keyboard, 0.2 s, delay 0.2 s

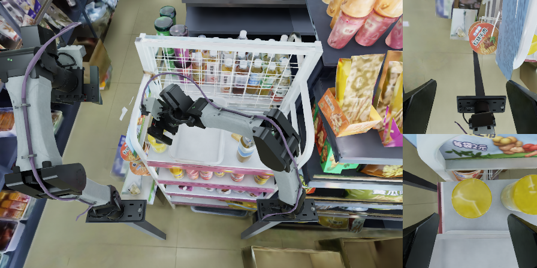R -166 754 428, -76 64 10, 13 0 99, 87. L -366 567 431, 0 88 48, 100 1 -1, 87. Camera 898, -1 88 48, 100 2 0

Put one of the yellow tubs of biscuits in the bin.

R> a10 f20 w4 i1 e1 j1
